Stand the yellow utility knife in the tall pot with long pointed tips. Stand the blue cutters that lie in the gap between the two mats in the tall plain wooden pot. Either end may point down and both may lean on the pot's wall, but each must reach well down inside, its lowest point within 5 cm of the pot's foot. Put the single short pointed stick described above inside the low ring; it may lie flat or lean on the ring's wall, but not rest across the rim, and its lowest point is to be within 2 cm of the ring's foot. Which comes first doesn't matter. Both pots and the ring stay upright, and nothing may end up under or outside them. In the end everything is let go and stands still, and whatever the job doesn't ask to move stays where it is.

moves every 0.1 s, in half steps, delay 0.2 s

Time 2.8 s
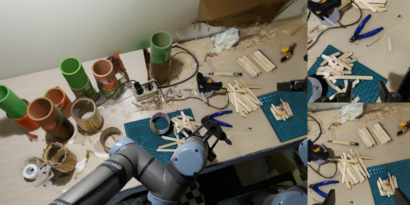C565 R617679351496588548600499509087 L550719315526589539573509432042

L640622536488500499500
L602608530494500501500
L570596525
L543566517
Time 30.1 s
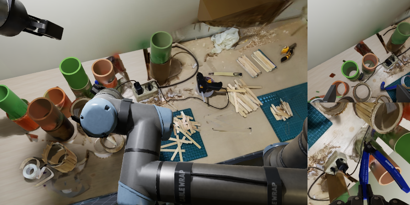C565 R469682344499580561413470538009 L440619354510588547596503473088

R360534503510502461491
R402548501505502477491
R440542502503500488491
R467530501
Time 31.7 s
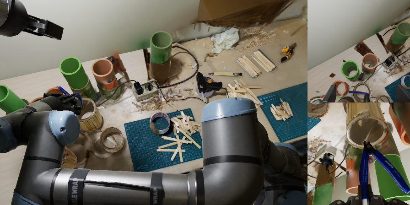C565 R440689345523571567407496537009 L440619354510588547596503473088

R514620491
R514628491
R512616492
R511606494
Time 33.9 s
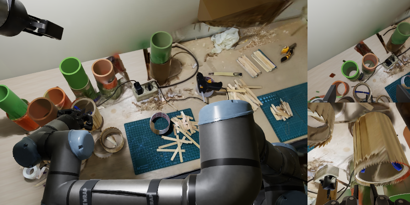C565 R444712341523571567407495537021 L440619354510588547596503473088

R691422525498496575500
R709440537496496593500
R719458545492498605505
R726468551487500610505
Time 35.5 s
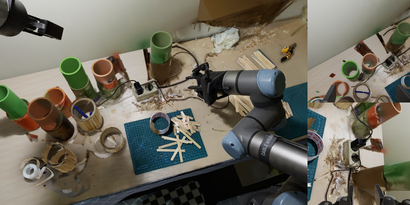C565 R540700366439569538479439576035 L440619354510588547596503473088

R717542587407538513505
R717546587409538505505
R714552591426532501505
R711558592443524498505
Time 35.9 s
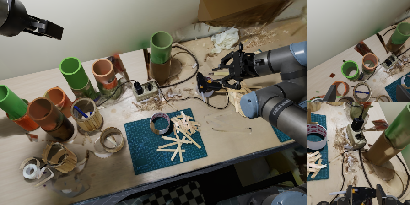C565 R566705376436575520496471596040 L440619354510588547596503473088

R705572595464516498505
R698584598480508500500
R675608599490504500500
R652628600
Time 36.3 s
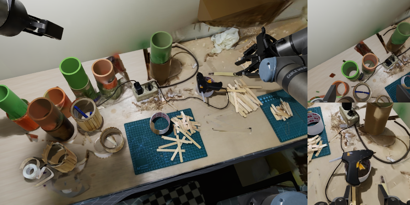C565 R591712388438579507507497600044 L440619354510588547596503473088

R606638586
R566642573
R524622552
R495602534
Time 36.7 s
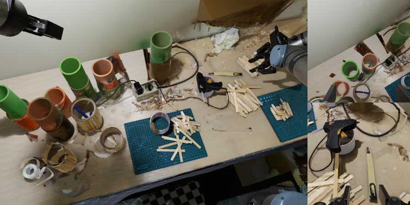C565 R609727400438579505508500600047 L440619354510588547596503473088

R488568520
R485542511
R491524504
R496512501
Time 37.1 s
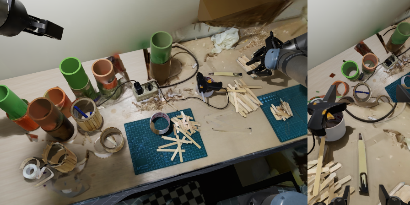C565 R611739405438579505508500600047 L440619354510588547596503473088

R498506502
hold
hold
hold
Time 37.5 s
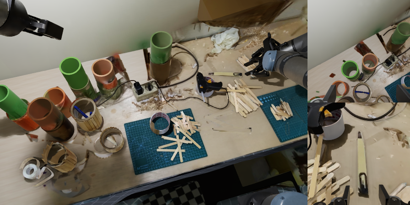C565 R610741405438579505508500600047 L440619354510588547596503473088

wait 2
R494506501500500500495
R486516499500498500495
R480524500500498500489
R476530499500498500489
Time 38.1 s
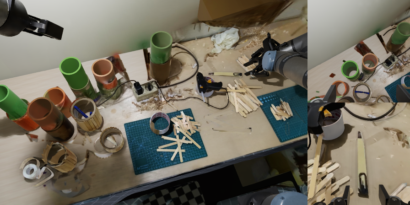C565 R610742405438579505508500600047 L440619354510588547596503473088

R473532500500498500488
R473534500500498500489
R475532501500498500494
R477530501500498500494
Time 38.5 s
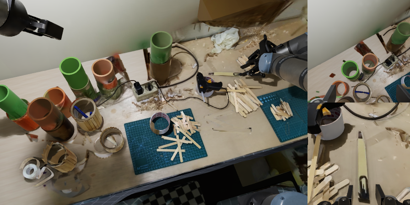C565 R607745405438579504507500600037 L440619354510588547596503473088

R482524500
R485520501
R488516499
R492512500
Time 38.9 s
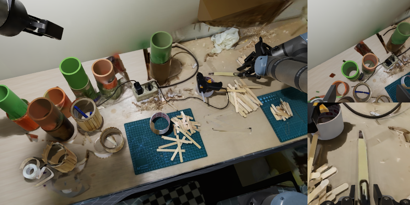C565 R604748405438579504507500600031 L440619354510588547596503473088

R494510501
R496508499
R496504499500500500469
R498504500500500500469
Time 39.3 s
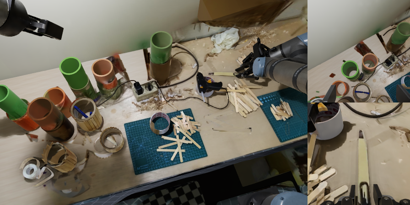C565 R603750406438579504507500600030 L440619354510588547596503473088

R498502500500500500469
hold
R500500500500500500481
R500500500500500500481
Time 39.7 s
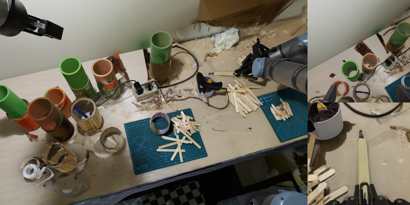C565 R603750406438579504507500600019 L440619354510588547596503473088

R500500500500500500481
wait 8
R509478498
R517456497
R517410489498502500490
R516368485
R481336465498514508490
R450318446495524515490
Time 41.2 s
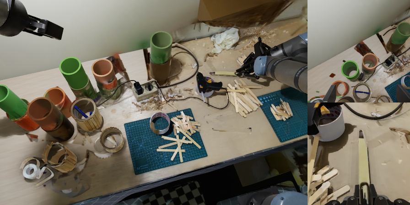C565 R604746405438579503507501600019 L440619354510588547596503473088

R410322425487542532490
R378334410480556545490
R354356397469566557490
R340374386461572565490
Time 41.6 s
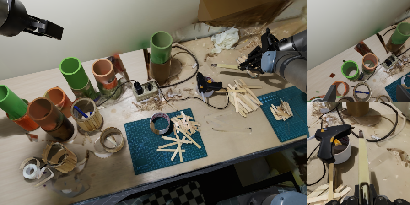C565 R599726399434575508516504599019 L440619354510588547596503473088

R328392375450570569490
R322406368442568571490
R313416360434562572490
R307424352427558572490
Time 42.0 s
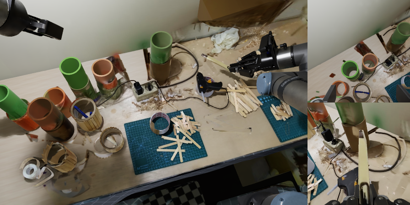C565 R581711387422559519540525588019 L440619354510588547596503473088

R298428344419554571490
R288430334413550571490
R280436326404548567490
R271436320398544566490
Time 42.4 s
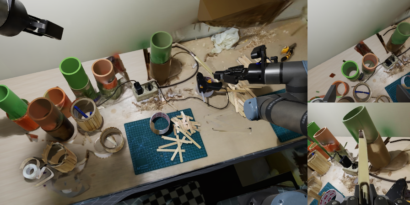C565 R562704375414545525548553570019 L440619354510588547596503473088

R264438314391540561490
R258438313386536555490
R253436314381532548490
R253436318379528540490
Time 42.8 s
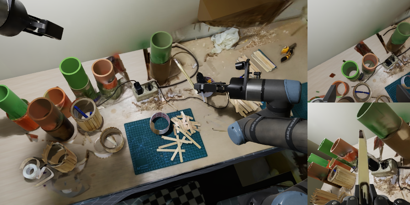C565 R540700359410536527544579542019 L440619354510588547596503473088

R255438327377524529490
R259442336379520519490
R268446350382516505490
R275450366388514497490
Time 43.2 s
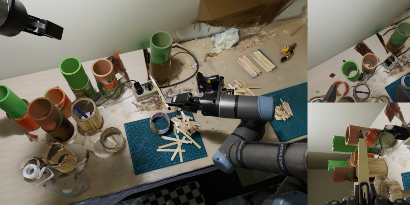C565 R513693340408532522533594497019 L440619354510588547596503473088

R280452381393510485490
R281452394394508479490
R281450406394506469490
R279450416391504462490
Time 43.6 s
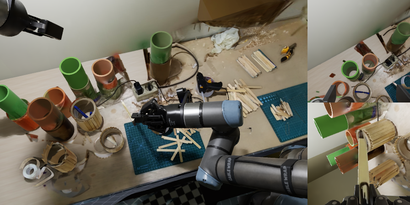C565 R485688324409540509531582452019 L440619354510588547596503473088

R276452428393502455490
R276452436396500449490
R279454444408498450490
R280456449422496455490
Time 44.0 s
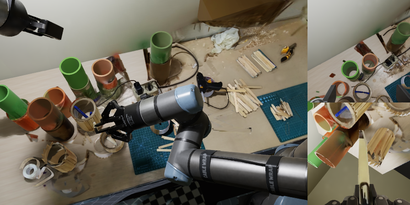C565 R458683314416553489540547421019 L440619354510588547596503473088

R299466457442496465490
R316476461458496475490
R359498470475498484490
R396516478486498491490
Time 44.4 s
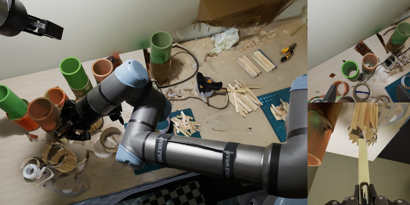C565 R432678307427561469546510412019 L440619354510588547596503473088

R435520486493500494490
R463516492
R480508496
R492504500
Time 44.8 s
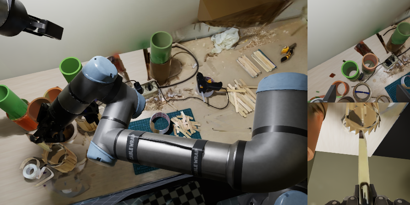C565 R418679304431562463547500412019 L440619354510588547596503473088

R496500501
hold
hold
hold
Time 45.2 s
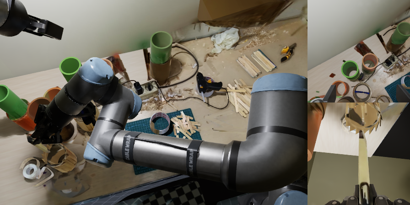C565 R416680304431562463547500412019 L440619354510588547596503473088

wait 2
R507528497
R511556496
R511590494
R509618496
R507636495
R505646497
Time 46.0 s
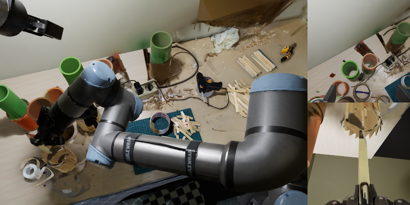C565 R417685304431562463547500412019 L440619354510588547596503473088

R502644498
R502640498
R502618498
R502598498
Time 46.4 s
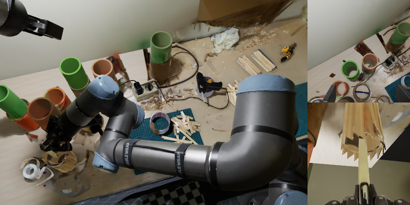C565 R417702304431562463547500412019 L440619354510588547596503473088

R502566498
R502542498
R500524498500500500514
R500514500500500500512
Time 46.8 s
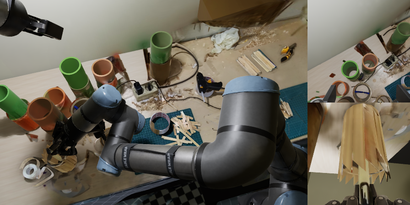C565 R417714304431562463547500412019 L440619354510588547596503473088

R500506500500500500512
R500502500500500500512
R500498500500500500508
hold
